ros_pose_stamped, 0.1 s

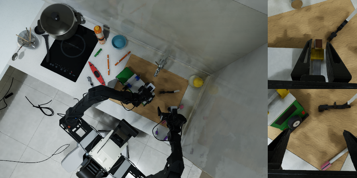R 437 -108 162, 46 60 -65, 64 -73 -22, 92. L 475 50 166, 77 -7 -64, -9 -100 0, 22. Camera 237 8 1458, 12 10 -99, 65 -76 1
right_pose: {position: {x: 0.4369, y: -0.1077, z: 0.1616}, orientation: {x: -0.866, y: -0.276, z: -0.342, w: 0.239}}
right_gripper: {position: 0.0924}
left_pose: {position: {x: 0.4748, y: 0.0497, z: 0.1662}, orientation: {x: 0.904, y: -0.043, z: 0.426, w: 0.020}}
left_gripper: {position: 0.0224}

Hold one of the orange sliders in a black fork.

right_pose: {position: {x: 0.4034, y: -0.1270, z: 0.1719}, orientation: {x: -0.880, y: -0.254, z: -0.343, w: 0.208}}
right_gripper: {position: 0.0930}
left_pose: {position: {x: 0.4600, y: 0.0501, z: 0.1788}, orientation: {x: 0.903, y: -0.043, z: 0.427, w: 0.024}}
left_gripper: {position: 0.0229}
